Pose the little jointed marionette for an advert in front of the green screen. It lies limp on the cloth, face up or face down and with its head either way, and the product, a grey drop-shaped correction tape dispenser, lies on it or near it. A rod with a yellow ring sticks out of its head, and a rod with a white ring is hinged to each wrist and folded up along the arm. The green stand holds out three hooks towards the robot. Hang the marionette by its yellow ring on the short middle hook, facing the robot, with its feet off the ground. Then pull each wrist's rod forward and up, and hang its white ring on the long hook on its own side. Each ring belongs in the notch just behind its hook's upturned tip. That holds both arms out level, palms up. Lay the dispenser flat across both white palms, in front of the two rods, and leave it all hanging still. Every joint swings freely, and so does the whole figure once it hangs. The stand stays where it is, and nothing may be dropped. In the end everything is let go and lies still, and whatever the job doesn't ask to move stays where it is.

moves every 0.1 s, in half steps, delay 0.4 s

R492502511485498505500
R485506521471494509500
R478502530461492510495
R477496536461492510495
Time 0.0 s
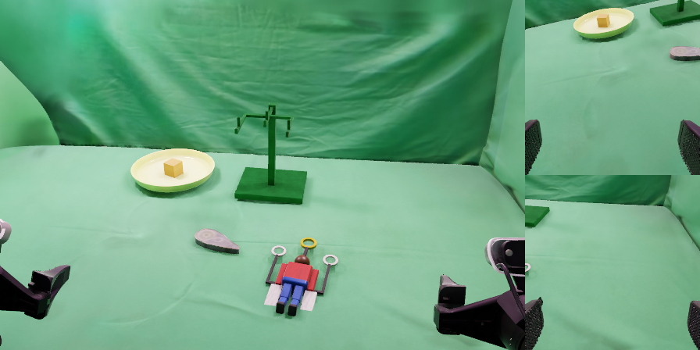C528 R563594350514527595599498486100 L420602376526531591594513469100

R473498543459492511494
R469504546457494511500
R462508555456496513493
R459512561455498509494
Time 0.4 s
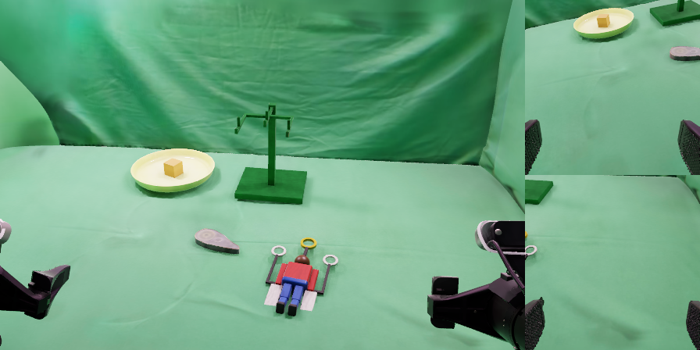C528 R561596353509544589599501489097 L420602376526531591594513469100

R457514570459502507489
R455516572462504506492
R462516565470506505500
R462518563474508502491
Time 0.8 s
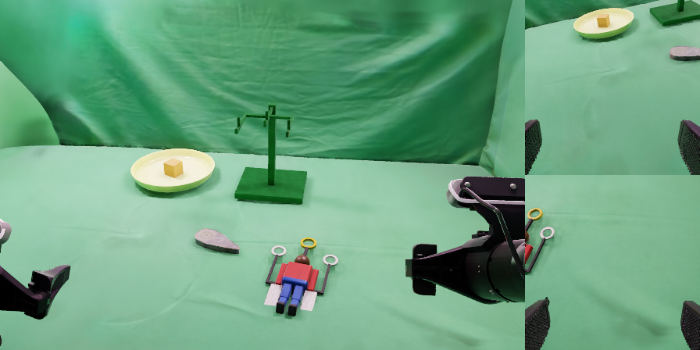C528 R555597361501565576600507493089 L420602376526531591594513469100

R460522565476510502491
R457524570476512502500
R457526572480514499492
R457528572484516499492
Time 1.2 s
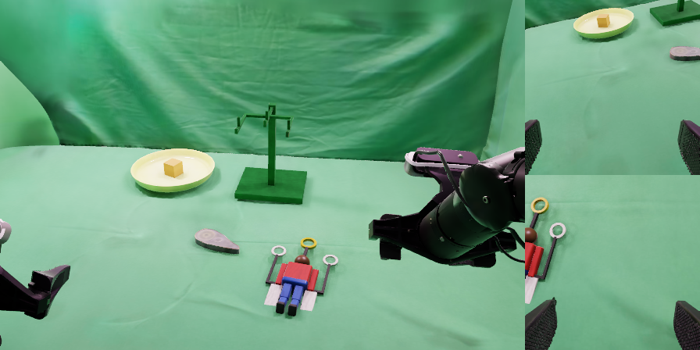C528 R548600372499579562599510490079 L420602376526531591594513469100

R457530572486518498500
R459532570488520498492
R459532570489520496492
R461534569491520495495
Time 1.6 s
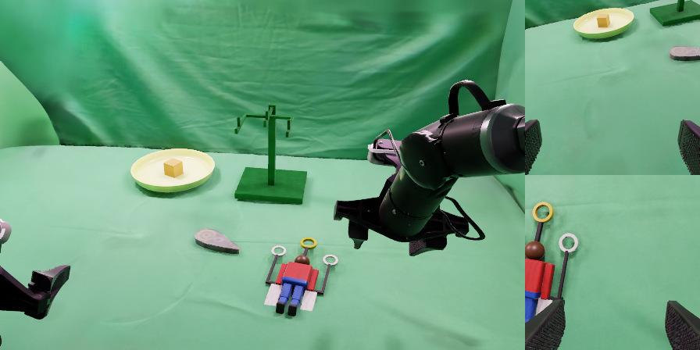C528 R540605383501586551598509482067 L420602376526531591594513469100

R461536569495522495492
R463538569497522496492
R466538562499522496500
R477528544499516496500
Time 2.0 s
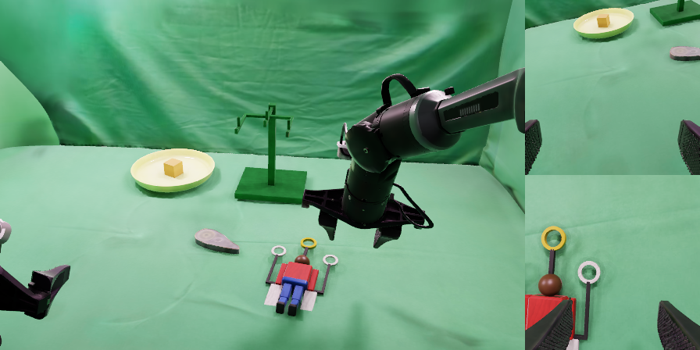C528 R532610395506589544595508471058 L420602376526531591594513469100

R482522537499514496492
R485520533501512496492
R485518533501512496500
R488518528501510496500
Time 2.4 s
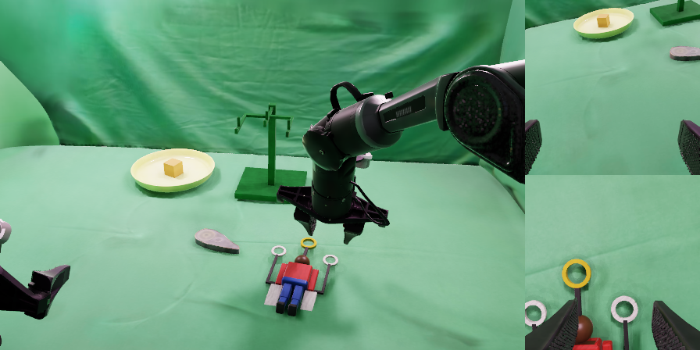C528 R526616405512590542591507459050 L420602376526531591594513469100

R492514524501508496500
R493512517501506496500
R494510515501506496500
R494510515499504496500
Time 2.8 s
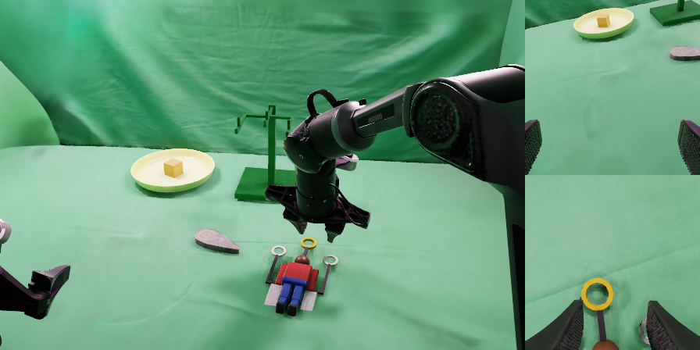C528 R522619410515589542588507453043 L420602376526531591594513469100

R496510515499504496500
R496510515499504496500
R499508508
R501504506
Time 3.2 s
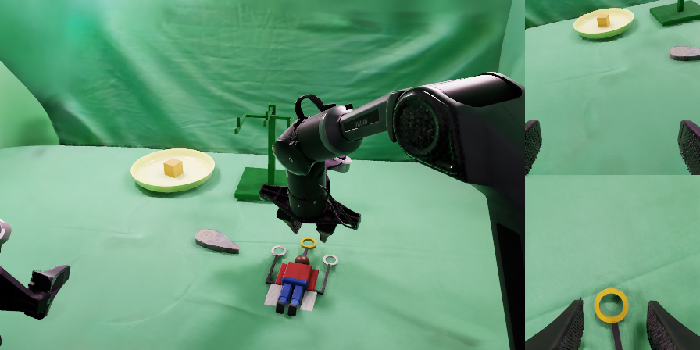C528 R520621413517589542586508450043 L420602376526531591594513469100

R503502504
R504502501
R504502501
R504502501
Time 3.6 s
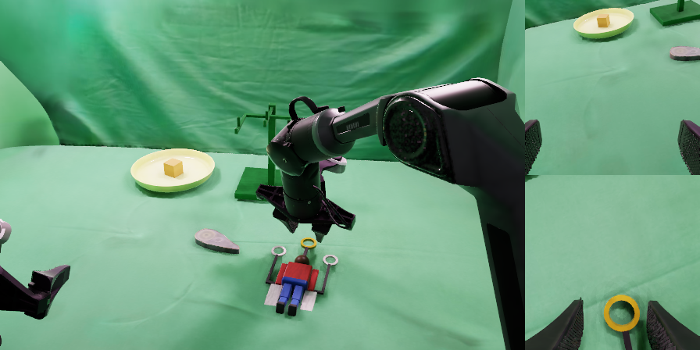C528 R519622415518589542585508448043 L420602376526531591594513469100

hold
hold
hold
hold
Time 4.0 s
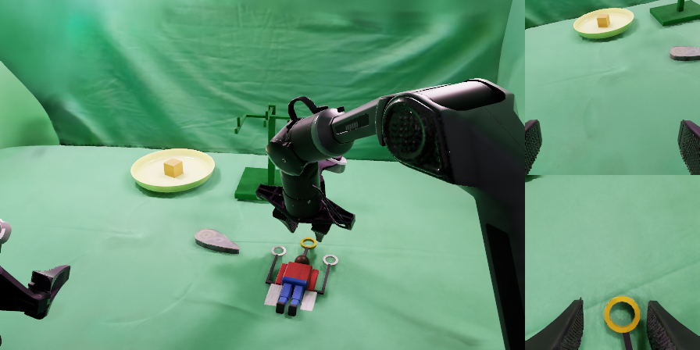C528 R519622415518589542585507448043 L420602376526531591594513469100

hold
R500502498486500502500
R501504494471500507500
R500510490465500508500
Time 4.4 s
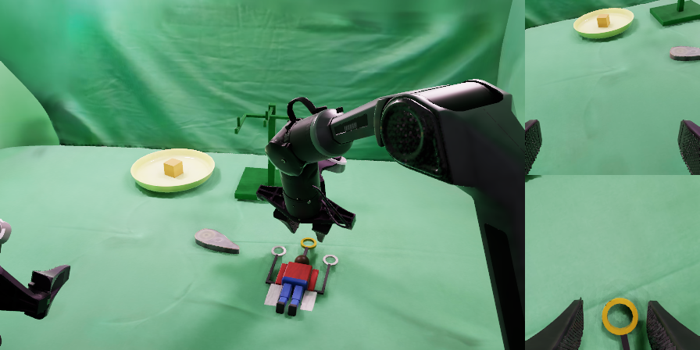C528 R519622415519589542585506448043 L420602376526531591594513469100

R504516489465500508500
R507522491476500504500
R505522493486500504500
R503522495
R502516500
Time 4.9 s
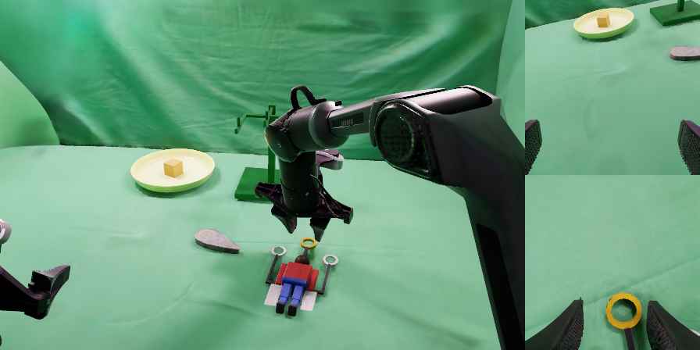C528 R518623415517594531585501448043 L420602376526531591594513469100

R504518499
R504520501
R504518501
R502514502
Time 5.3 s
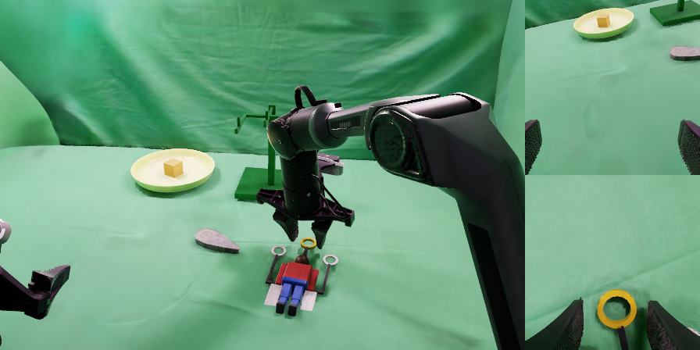C528 R519626414517596523585497448043 L420602376526531591594513469100

R504510499
R504506499
R504506499
R502504502500502502495
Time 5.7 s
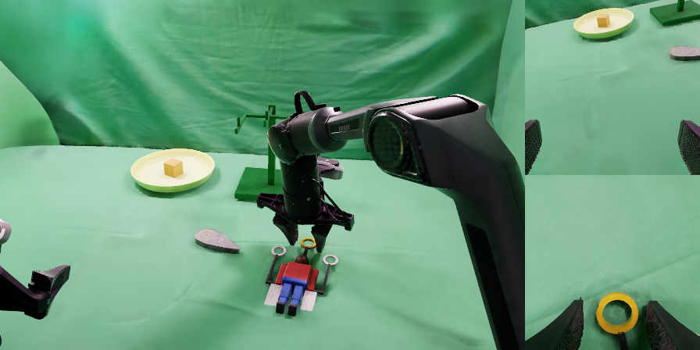C528 R519628414517596523586497448043 L420602376526531591594513469100

R502502502500502502495
R502502500500502502492
R500502500500502502492
R500500500500500500492
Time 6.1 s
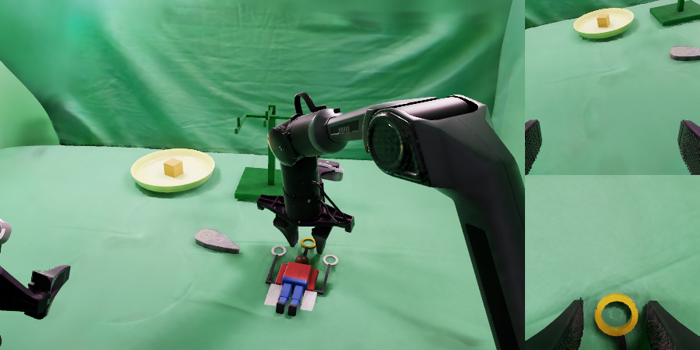C528 R519628414516596522586497448042 L420602376526531591594513469100

R500498500500500500492
R500498500500500500492
R500498500500500500492
R500498500500500500495
